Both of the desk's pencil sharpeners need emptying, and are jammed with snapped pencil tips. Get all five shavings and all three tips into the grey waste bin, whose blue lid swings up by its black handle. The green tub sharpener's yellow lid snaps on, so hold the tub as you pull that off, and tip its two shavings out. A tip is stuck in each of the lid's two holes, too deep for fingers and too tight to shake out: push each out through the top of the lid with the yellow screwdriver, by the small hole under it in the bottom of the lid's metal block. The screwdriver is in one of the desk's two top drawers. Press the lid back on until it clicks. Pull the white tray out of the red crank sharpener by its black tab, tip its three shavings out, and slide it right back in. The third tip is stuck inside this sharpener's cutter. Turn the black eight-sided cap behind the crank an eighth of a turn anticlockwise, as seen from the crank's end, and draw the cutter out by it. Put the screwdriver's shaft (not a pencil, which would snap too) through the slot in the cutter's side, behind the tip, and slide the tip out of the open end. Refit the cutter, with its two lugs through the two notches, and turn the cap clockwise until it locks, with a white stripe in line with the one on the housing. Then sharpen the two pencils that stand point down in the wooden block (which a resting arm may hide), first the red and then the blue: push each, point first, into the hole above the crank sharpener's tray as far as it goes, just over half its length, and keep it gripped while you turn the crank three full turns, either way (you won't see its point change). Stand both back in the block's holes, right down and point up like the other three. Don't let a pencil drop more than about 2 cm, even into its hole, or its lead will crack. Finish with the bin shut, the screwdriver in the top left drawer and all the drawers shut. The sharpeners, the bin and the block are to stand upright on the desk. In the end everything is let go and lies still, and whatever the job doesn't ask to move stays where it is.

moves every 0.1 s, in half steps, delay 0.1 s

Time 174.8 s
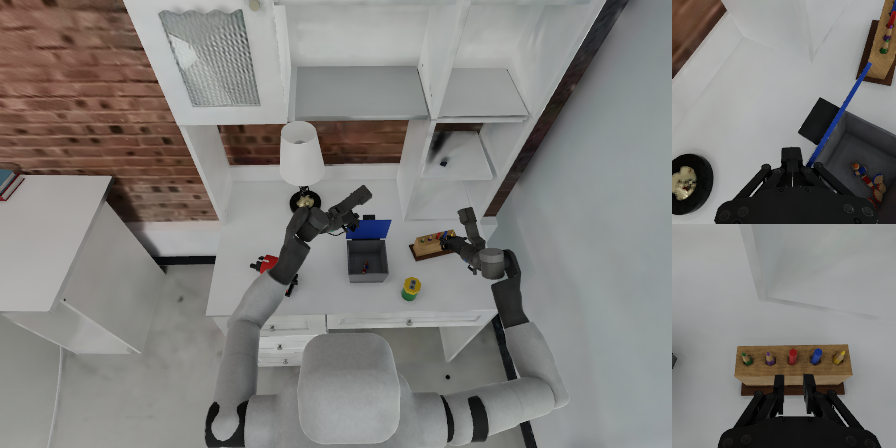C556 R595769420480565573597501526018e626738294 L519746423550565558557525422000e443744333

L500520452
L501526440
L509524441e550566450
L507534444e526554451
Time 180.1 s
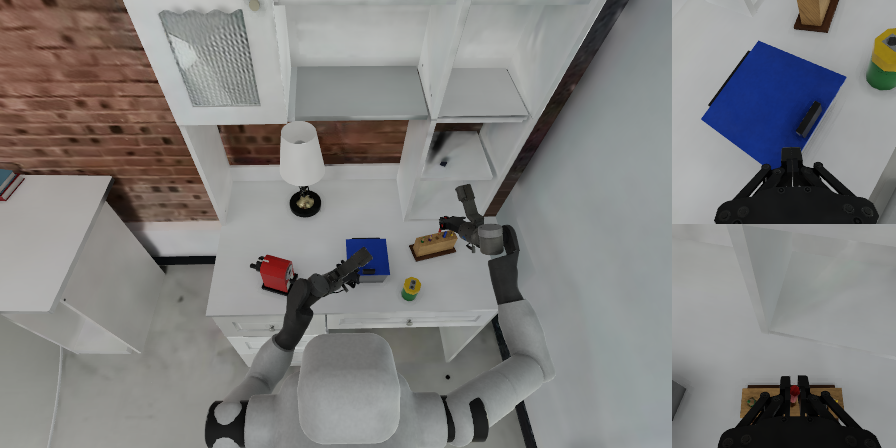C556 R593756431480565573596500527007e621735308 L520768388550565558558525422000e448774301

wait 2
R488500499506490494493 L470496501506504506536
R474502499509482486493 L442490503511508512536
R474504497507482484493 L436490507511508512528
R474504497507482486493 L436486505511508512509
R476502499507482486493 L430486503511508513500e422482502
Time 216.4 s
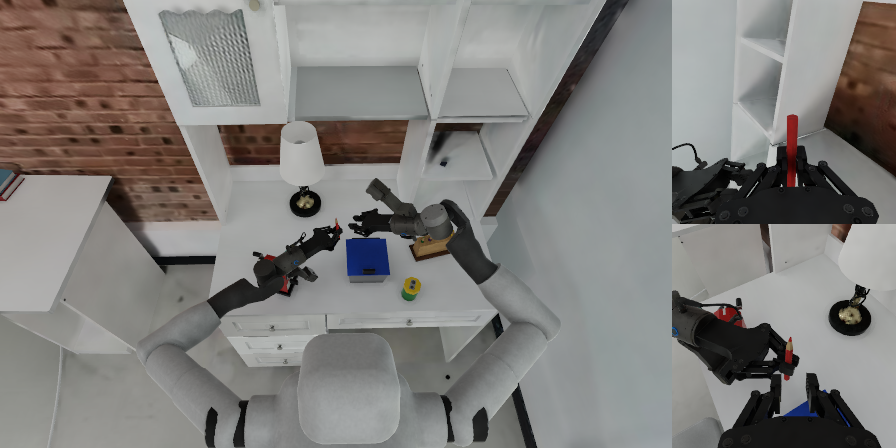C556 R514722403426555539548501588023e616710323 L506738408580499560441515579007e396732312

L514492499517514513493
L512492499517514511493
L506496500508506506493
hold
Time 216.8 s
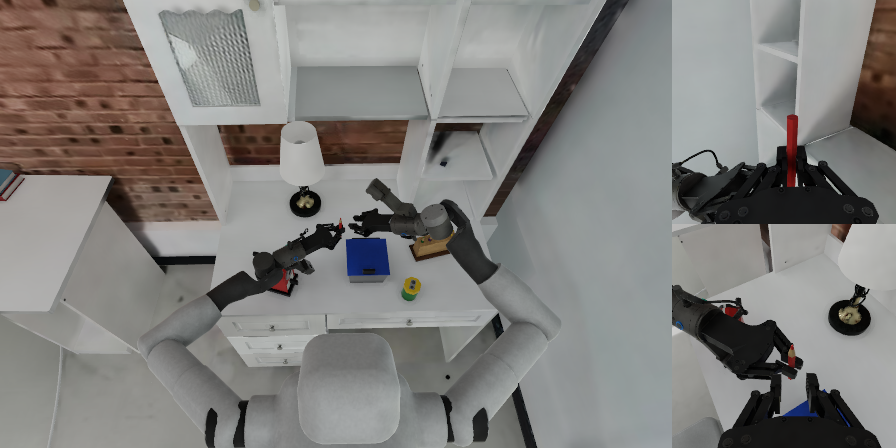C556 R514722403426555539548501588023e616710323 L508737408585500553447501585007e397730314

hold
hold
hold
R483514511
R469524518
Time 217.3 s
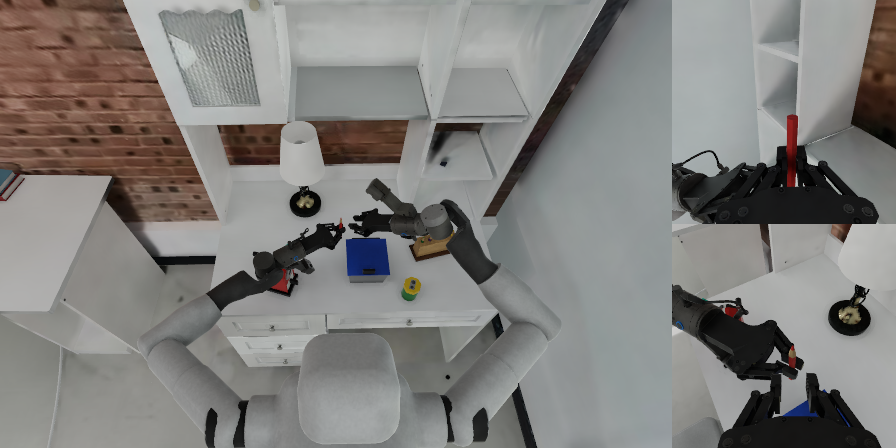C556 R513722403426555540548501588023e616710324 L508737408585500553447501585007e397730315

R471528515
R479524513
R481520513
R481520511
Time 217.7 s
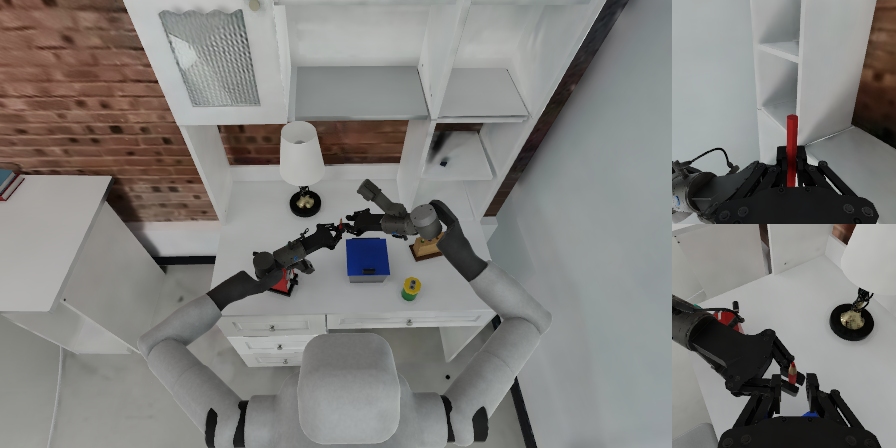C556 R508726406426555539547500588023e613711327 L508737408585500553447501585007e397730315

R485516511
R492512506
R492510504
R490510506
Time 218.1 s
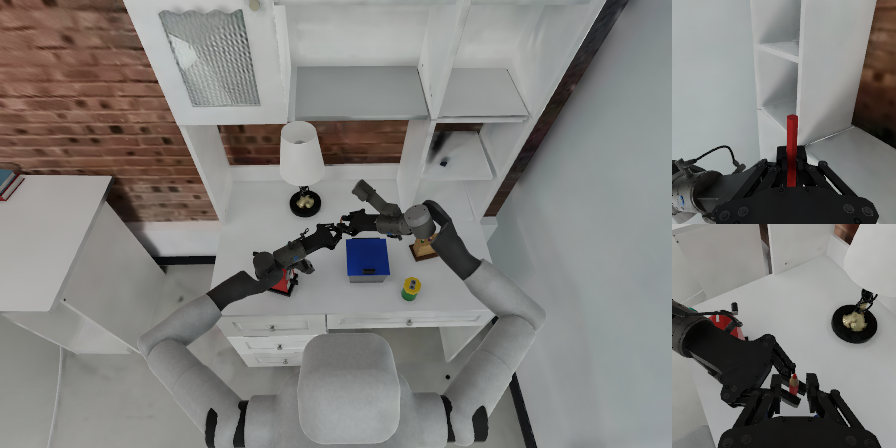C556 R505728407426555539547501588023e611712329 L508737408585500553447501585007e397730315

R488512507
R490512506
R492510504
R496506504500500500476
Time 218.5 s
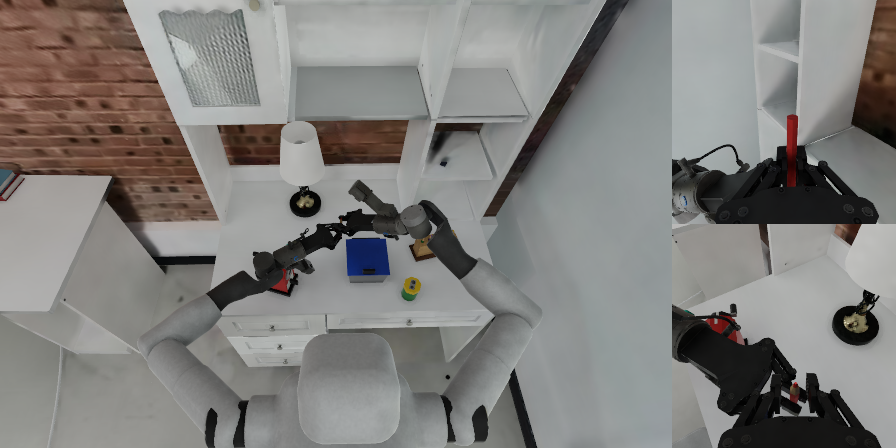C556 R503730408426555539547501588023e609712330 L508737408585500553447501585007e397730315

R500504502500500500476
R500504502500500500487
R500504500500500500493
R500504500500500500493
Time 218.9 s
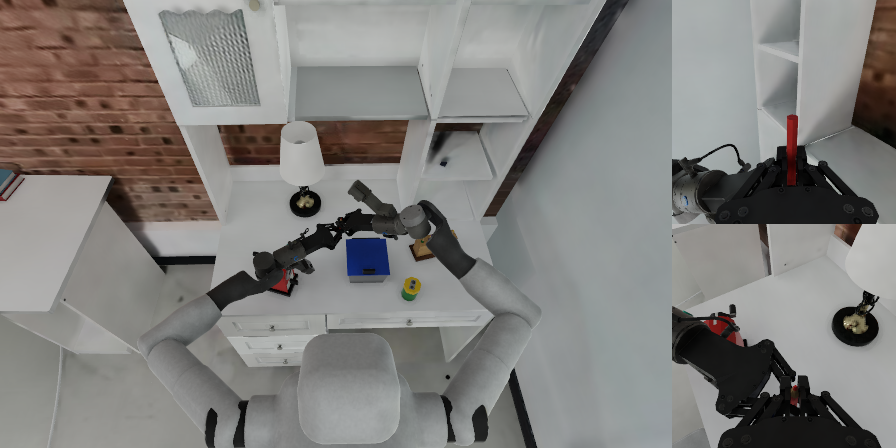C556 R503730408426554540547500588007e609713330 L508737408585500553447501585007e397730315

R500504500500500500493
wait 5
L500500500500500500519
L500498500500500500519
L500498500500500500516
hold
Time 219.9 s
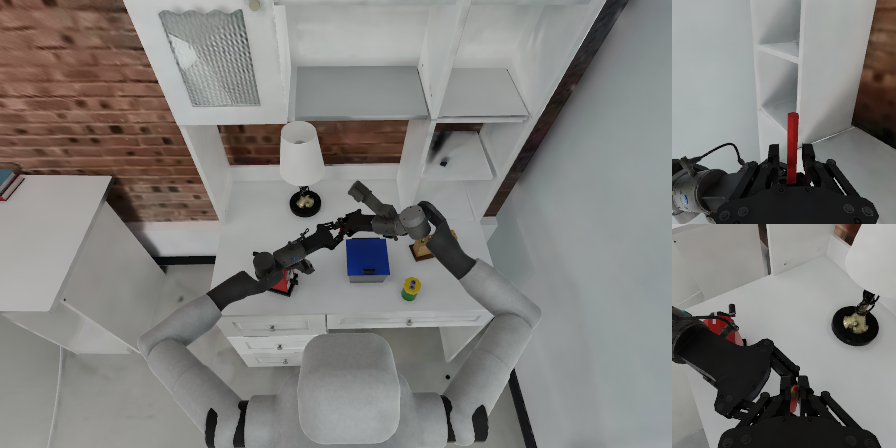C556 R503731409426554540547500588007e609713330 L508737408585500553447501585023e397730314

hold
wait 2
L475498487
L451494472498498498500
R527500515 L443502475488490491510
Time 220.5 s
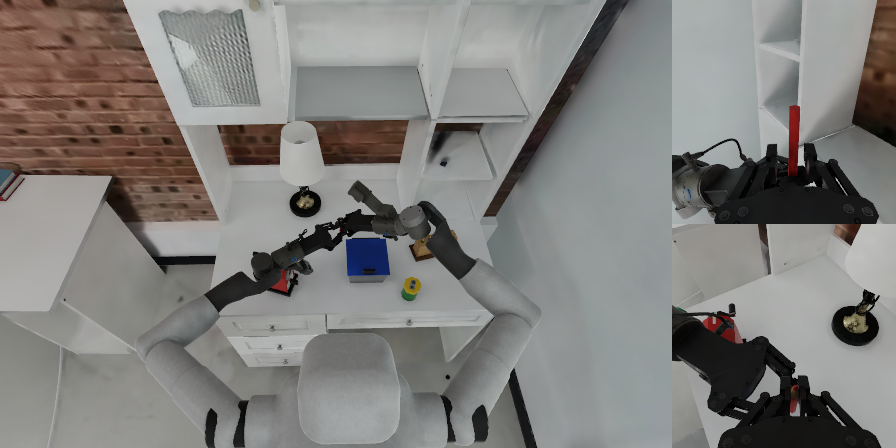C556 R503731409426555540547500588007e609713330 L506736406585500553447501585025e395729313

R552500532 L451508478479484485510
R546500530 L473510485486490491507
R543506518500508500493 L473506489485490489500
R553510509500512500493 L464504492477484483500
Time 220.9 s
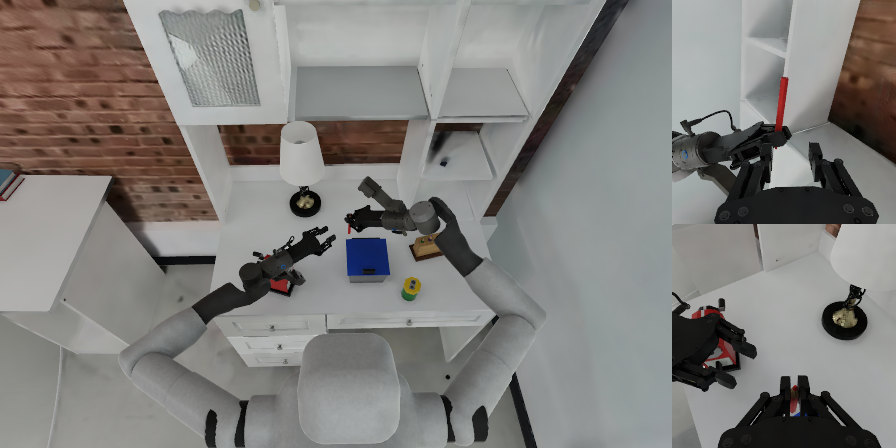C556 R510731412427555540548500588007e612712328 L497736403580499560441515579034e389728304

R571518511500518500493 L459506490477484483500
R568520507500518502493 L465504490481486487500
R566522505500518502493 L468504494483486489500
R566520503500518500493 L468500494483488487500
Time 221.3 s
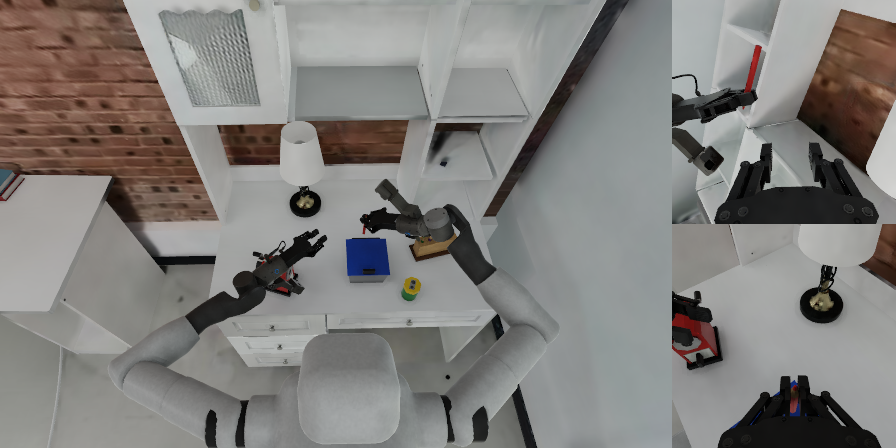C556 R524734415432554549558500581007e618714321 L490737402573500568436533569034e386727299

R568520503500518500493 L466500494481488487500
R568520505500518500493e524522463 L464500496481486489500
R568522505500518500493e522522463 L466500496483486489500
R568520503500518502493 L464500496483488487500
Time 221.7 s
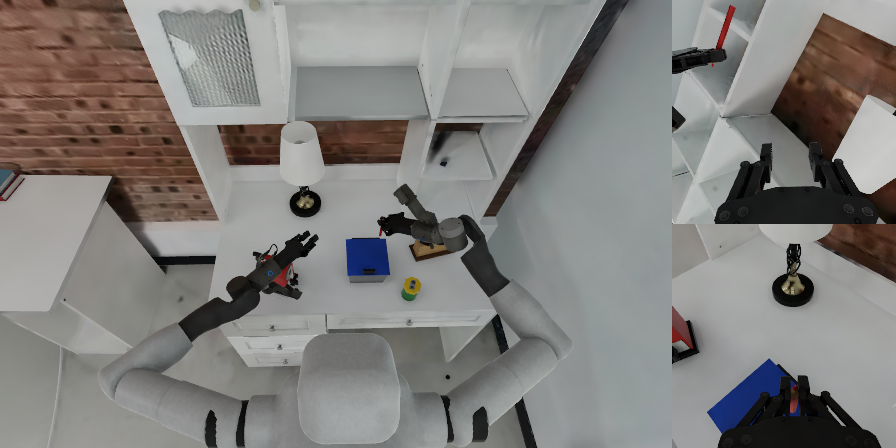C556 R538739416439555557568500573007e623716313 L483736401567503574434547558034e383724294

R568520505500518502493 L464500496483488487500
R568520505500520500493 L462500498483486489500
R570522505500520500493 L462500496481486489500
R568520503500518500493 L462498498483488487500
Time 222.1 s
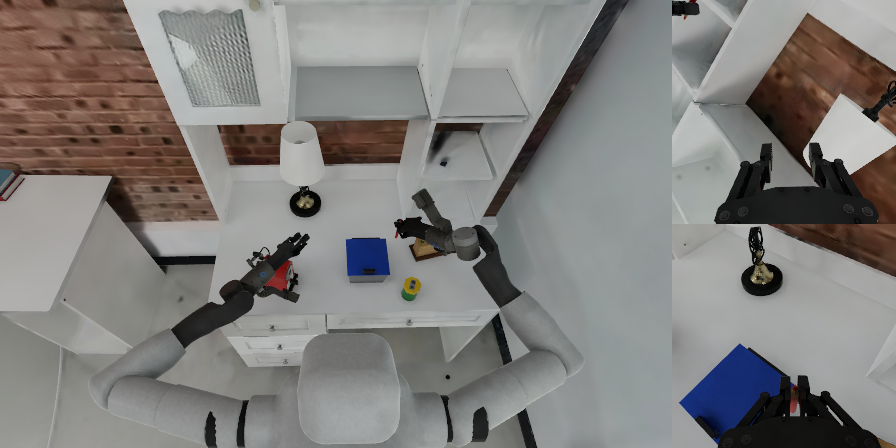C556 R552743417447554565578500563007e627717306 L476736400560507579434560545034e381722289

R568522503500518500493 L462500498483488487500
R568520505500518500493 L460502498481486489500
R570522505500518500493 L460502498483486489500
R570520505500520500493 L460502498483488489500
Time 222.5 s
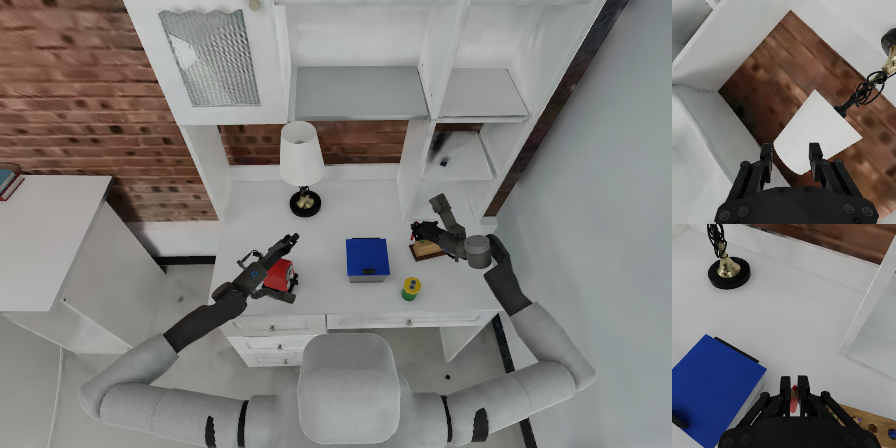C556 R566747418456554571585500552007e630717299 L469736400554512583437572530034e380718284

R572522504500520500493e509506472 L460506498483486489500
R568522505500518500493e507506476 L460506498483486489500
R570522505500520500493 L462510496483488487500
R574522504500520500493 L458514498481486487500
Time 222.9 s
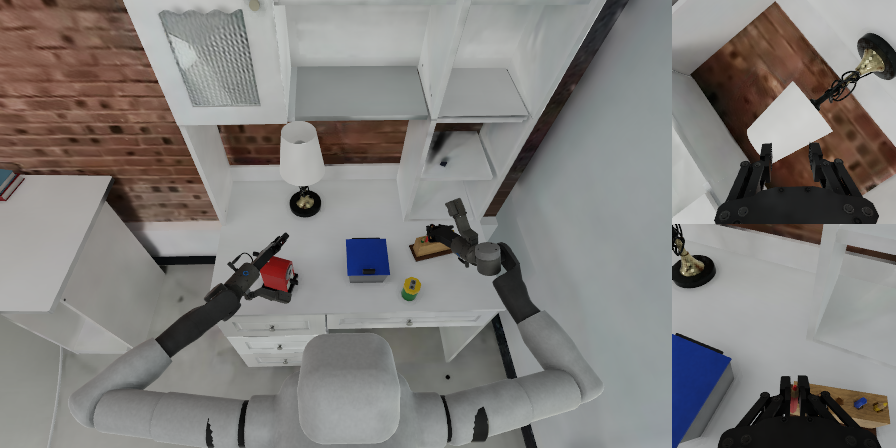C556 R579751419466554577591500541007e632717294 L461737399548518586442580515034e378715280

R568520505500518500493 L460514498481486489500
R556518507498516500493 L454520496481484487500
R545518510498512500493 L448526495477482483500
R527518523500508500493 L444538495473480481500
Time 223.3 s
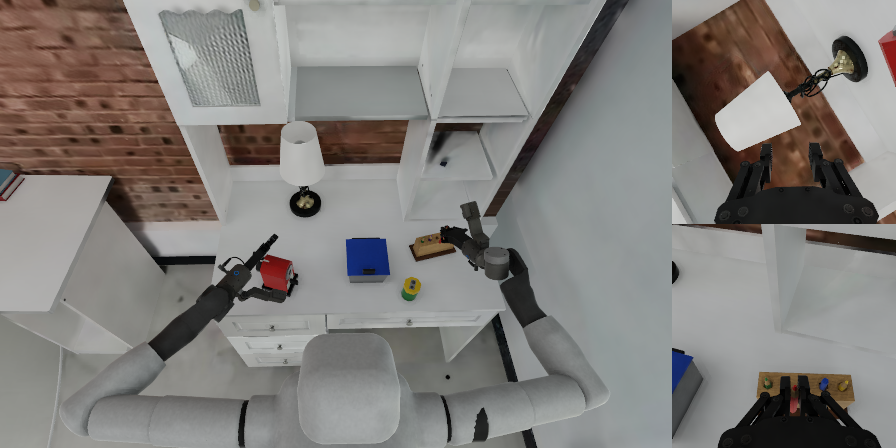C556 R592754420475554580596501530007e633716291 L453740398541526588451587498034e378712276

R512518533 L444542495475480483500
R494518544 L444552495475480483500
R488516551 L446560493473480483500
R492510534 L464544494484486491500
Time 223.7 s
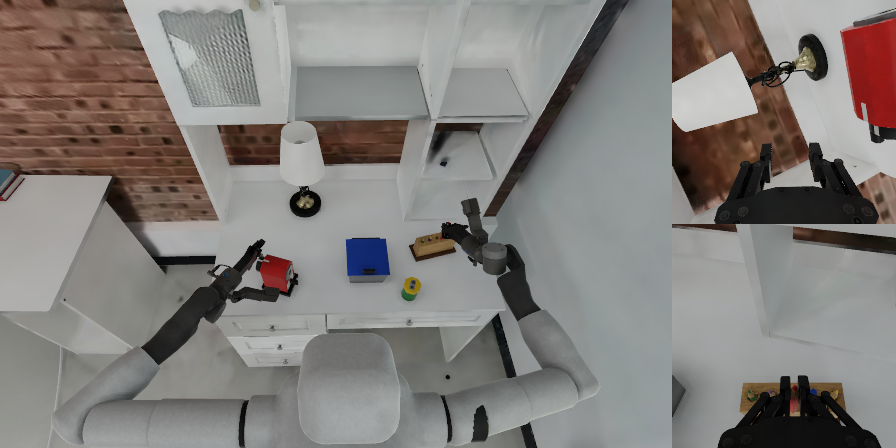C556 R593758427477554581596500527007e631719296 L443748397534536587465591476034e378710273

R499510514 L470544493486488491500
R502510506 L470552491483488489500
R498512504 L466552492484486491500
R498512502 L478534495490490494500
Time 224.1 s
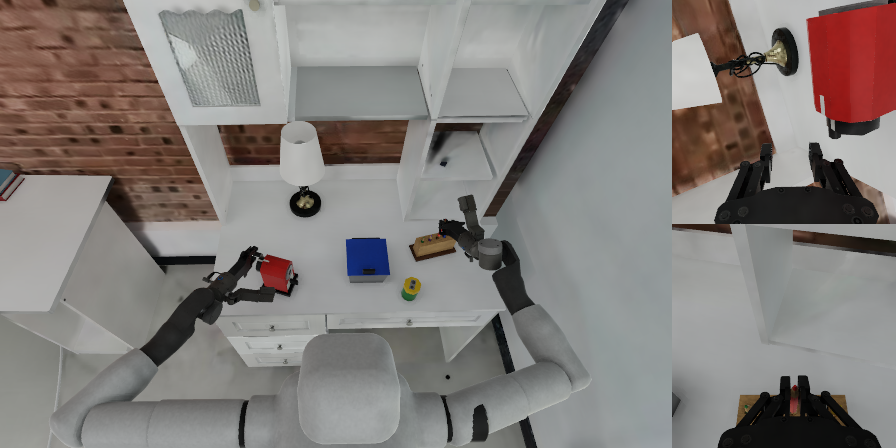C556 R592759430477554581596500527007e630721299 L437757396529543585475589463034e378709272

R500508500e498512500 L484530495492494494500
L484532495492494494500
L486532495492494496500
L488526497494494496500
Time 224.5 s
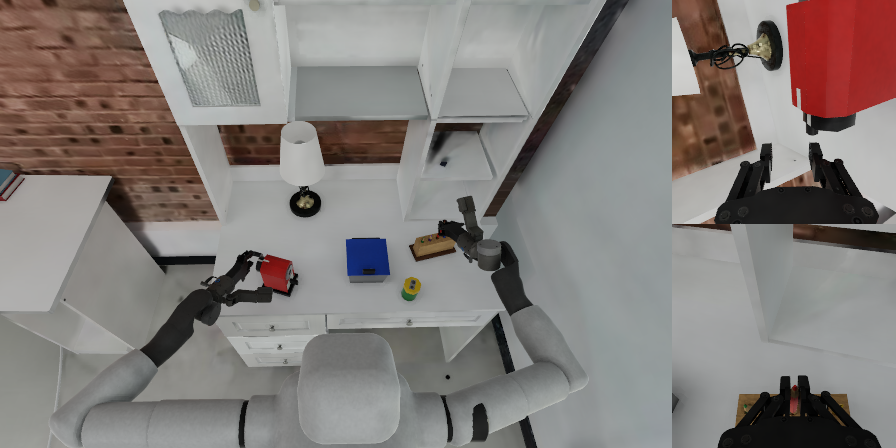C556 R592761431477554581596500527007e629722300 L434762395527547584480588457034e378709271

L490522496496496496500
L492520496496496498500
L492520496494496498500
L492520496494498496500
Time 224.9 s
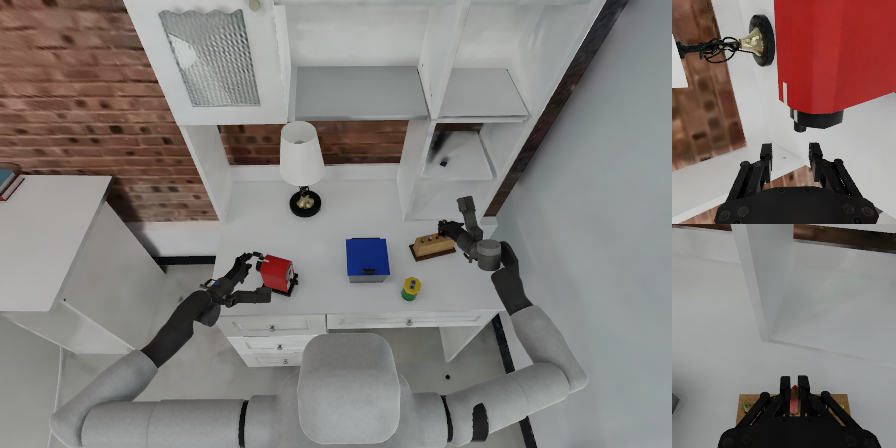C556 R592761431477554581596500527007e629723300 L432765395526548584483587454034e378709272

L494520496496498496500
L496514498
L498508498
L498506498
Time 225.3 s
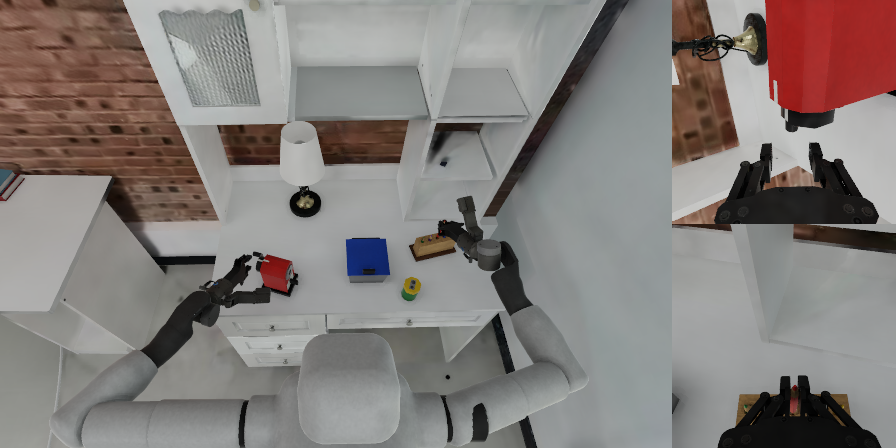C556 R592761431477554581596500527007e629723300 L432767394526550583485587453034e378710272

L498506498
L498506498
L498506498
L498506498
L498504500
hold
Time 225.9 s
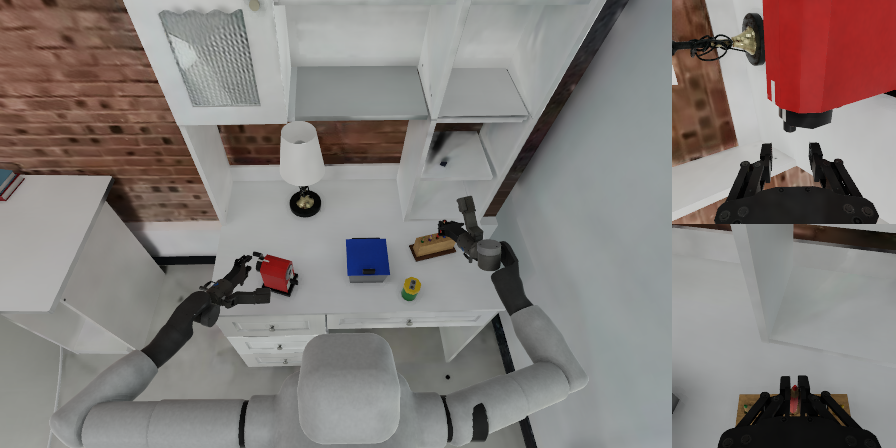C556 R592761431477554581596500527007e629723300 L432768394526550583485587452034e378710272

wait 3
R500504500
R498510498
R496512498
R498514498
R500514500
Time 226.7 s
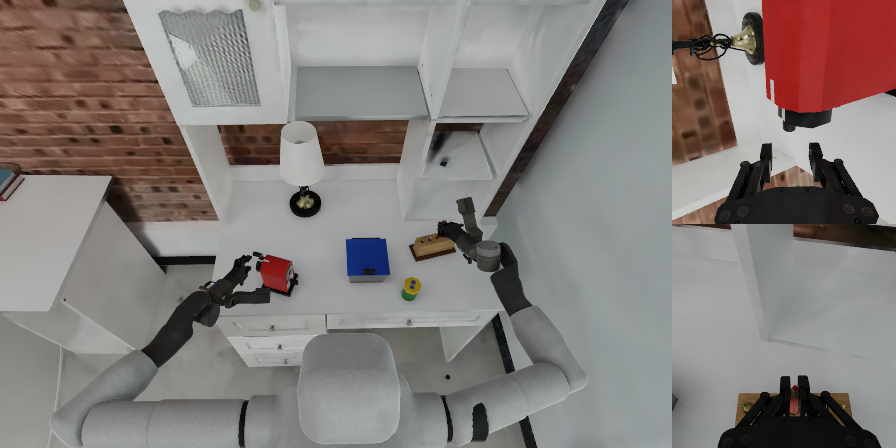C556 R592762430477554581596501527007e629723300 L431768394526550583486587452034e378710272

R502514500
R504514500
R504514500
R502516500
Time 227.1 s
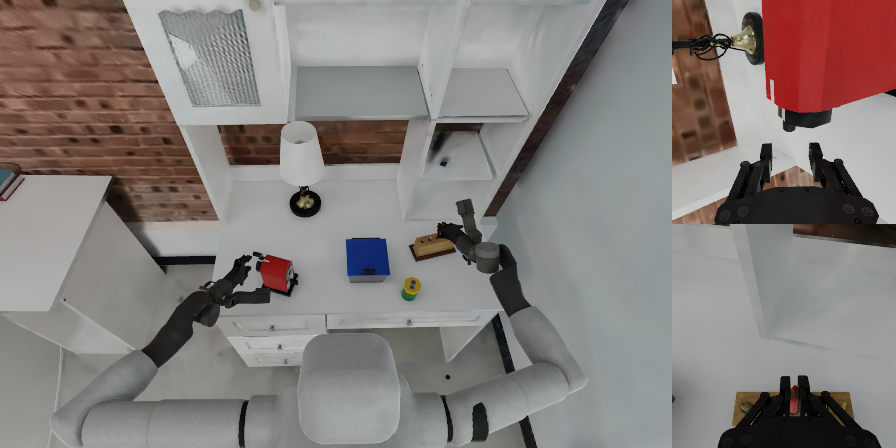C556 R593764431477554581596500527007e629723300 L431768394526550583486587452034e378710272

R500518500
R498518500
R498518500
R498512500
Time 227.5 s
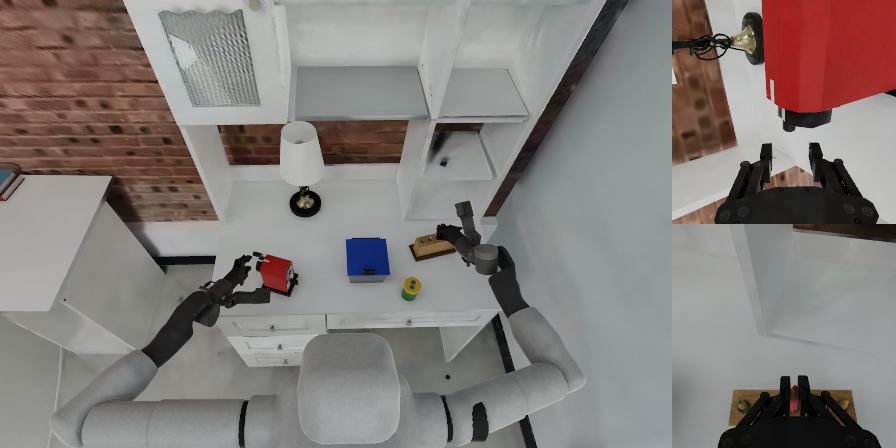C556 R593767431477554581596500527007e629724300 L431768394526550583486587452034e378710272

R500512498
R500514500
R500518500
R500518498
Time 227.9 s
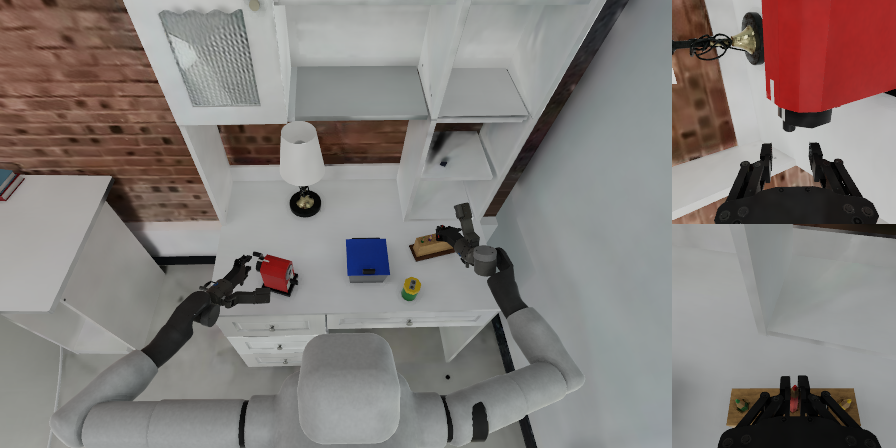C556 R592769431477554581596500527007e628725300 L431768394526550583486587452034e378710272

R500518498
R500512498
R500512500
R500514500
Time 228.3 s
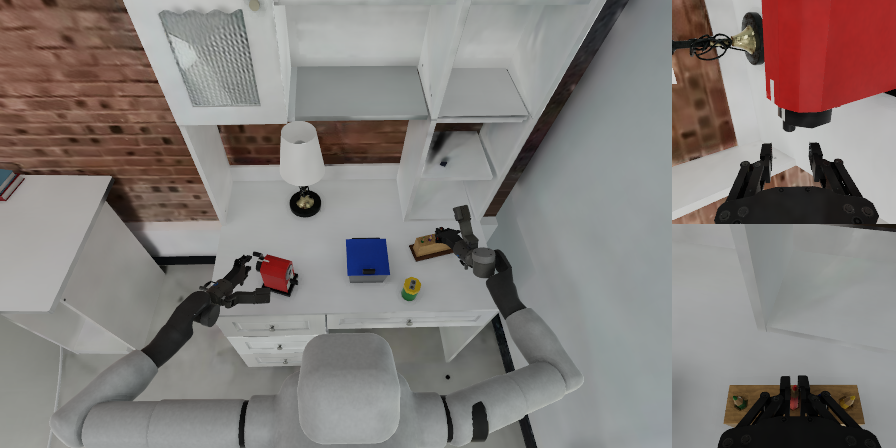C556 R592772431477554581596500527007e628726300 L431768394526550583486587452034e378710272

R500518498
R500518498
R500518500
R500512500
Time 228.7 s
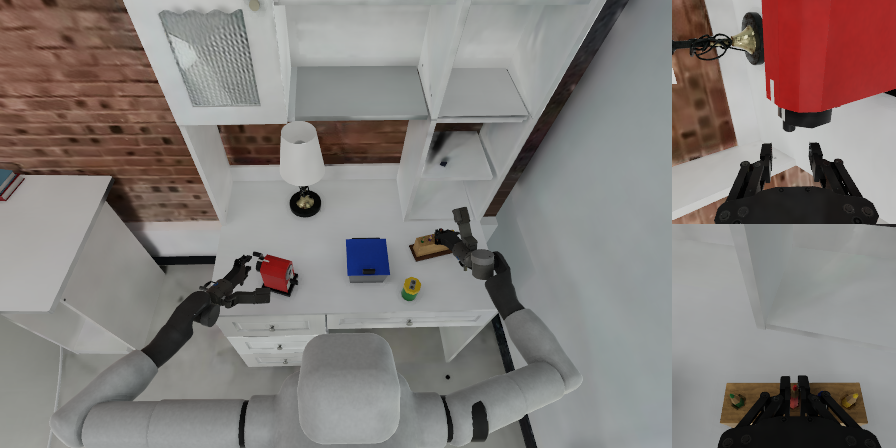C556 R593775431477554581596500527007e628726300 L431768394526550583486587452034e378710272

R500512498
R500514500
R498518498
R498518498
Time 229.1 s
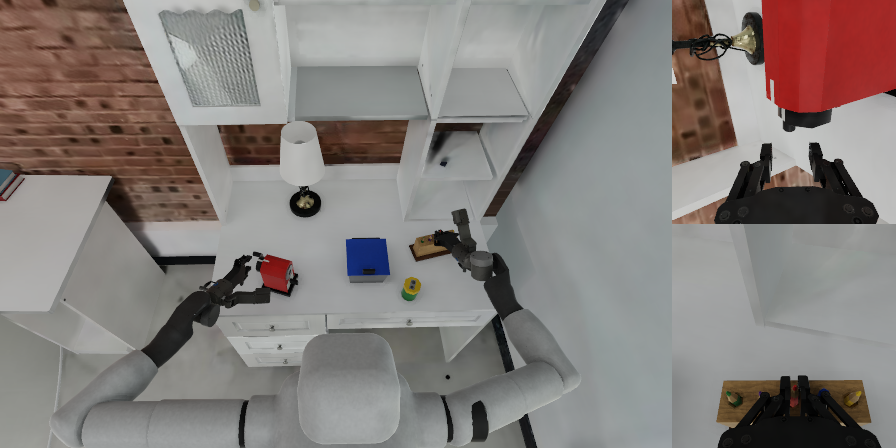C556 R592777431477554581596500527007e628727301 L431768394526550583486587452034e378710272

R500518500
R502512500
R500506498
hold
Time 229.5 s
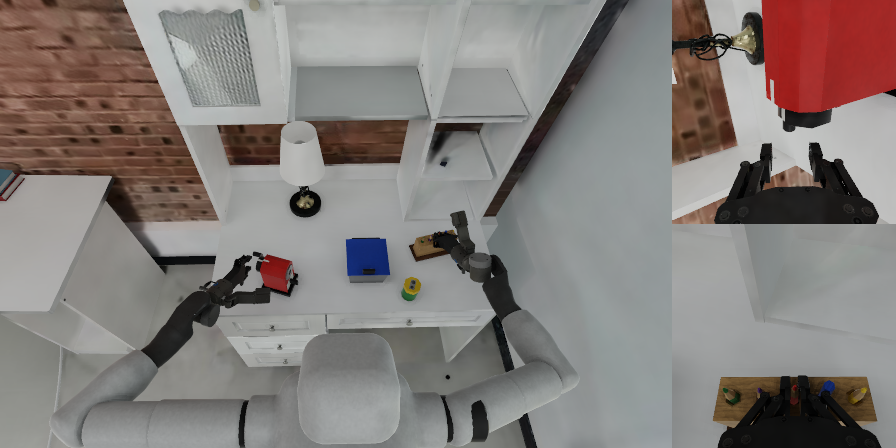C556 R592779431477554581596500527007e627728301 L431768394526550583486587452034e378710272

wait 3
R500500500500502500514
R500500500500502500510
R498500500500500500508
hold
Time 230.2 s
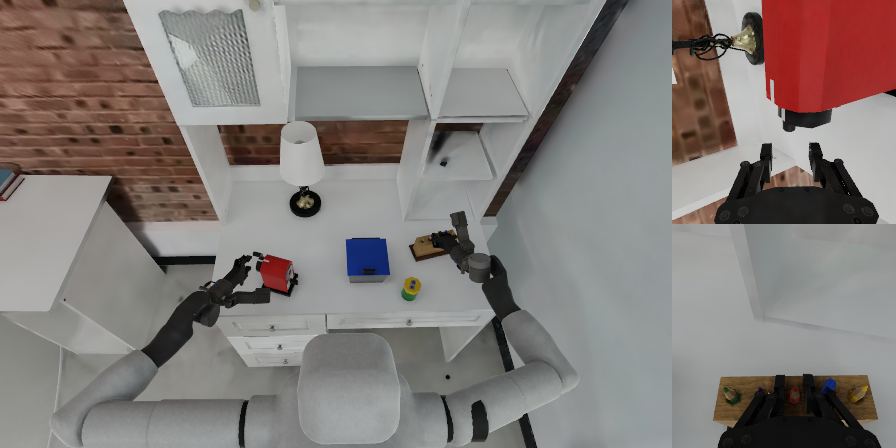C556 R592780431478554581597500526017e627728301 L431768394526550583486587452034e378710272

hold
hold
R509482474
R516464449
R522464455498500498500
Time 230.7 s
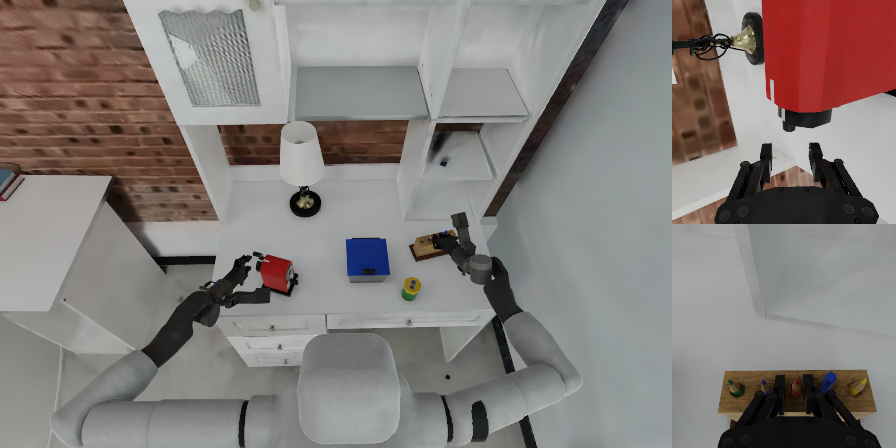C556 R593778427478554581596501526017e629726298 L431768394526550583486587452034e378710272

R517474471494498498500
R533468482484500497500
R552454489478500493500
R538460502490502496500
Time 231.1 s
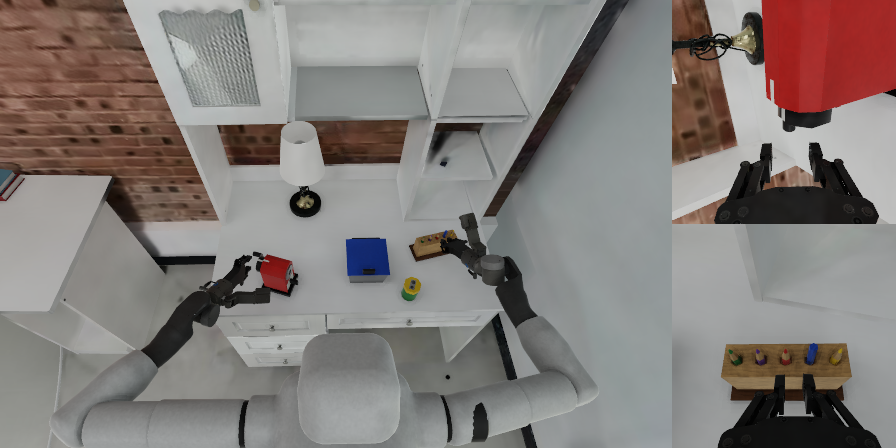C556 R599773421478563575596501527017e632721293 L431768394526550583486587452034e378710272

R516478507
hold
hold
hold
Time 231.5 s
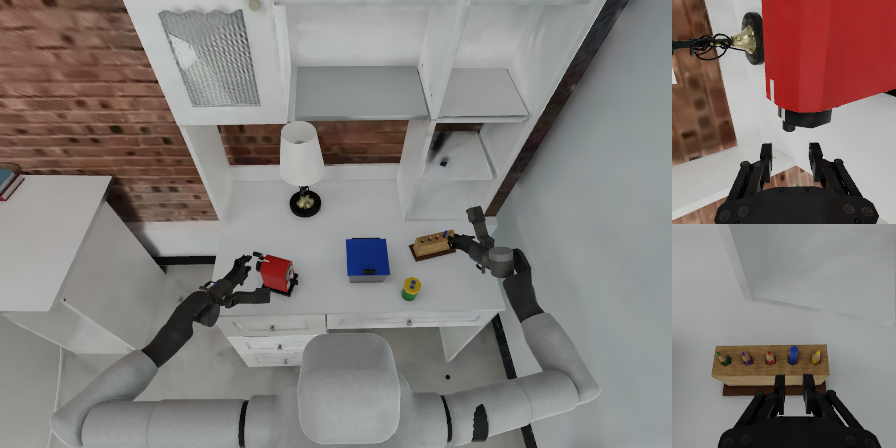C556 R602769421480564574596501526017e631720295 L431768394526550583486587452034e378710272

R495516520
R490532539
R486538541
R490534539
R494526532
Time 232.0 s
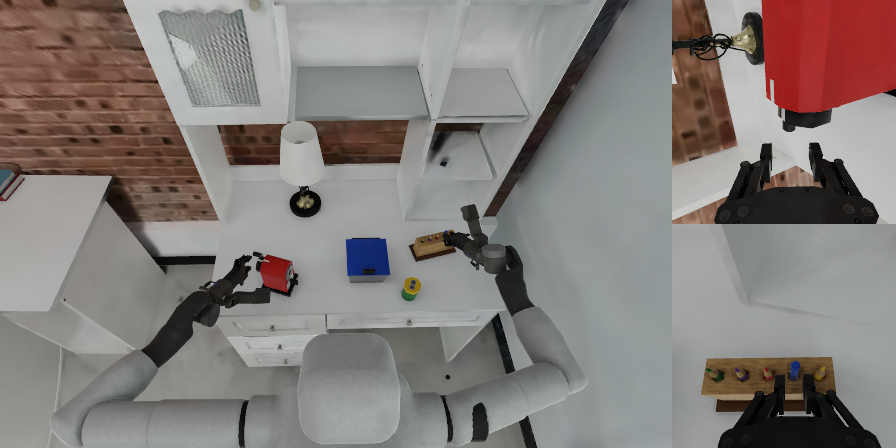C556 R600775428480564574597500526017e629724300 L431768394526550583486587452034e378710272

R493522526
R497510514500500500483
R498504504500498500483
R500498502500498500492
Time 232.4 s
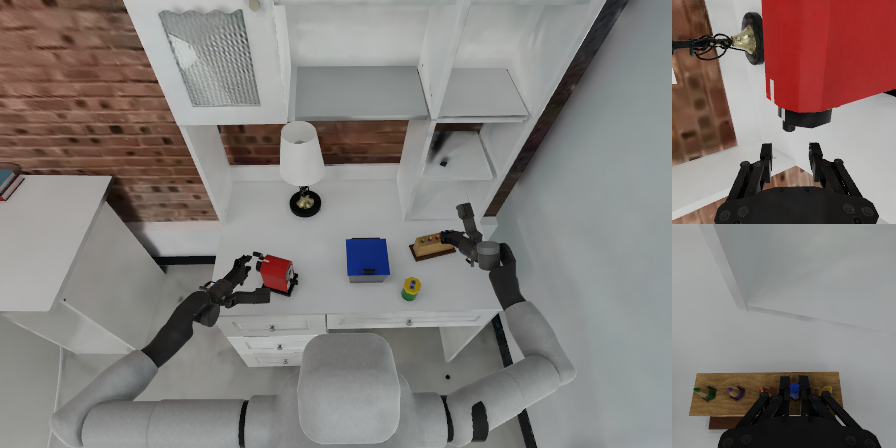C556 R599779432479564574596501526008e626726304 L431768394526550583486587452034e378710272

R500498502500500500493
R500500500500500500493
R500500500500500500493
R500480500
R500460500
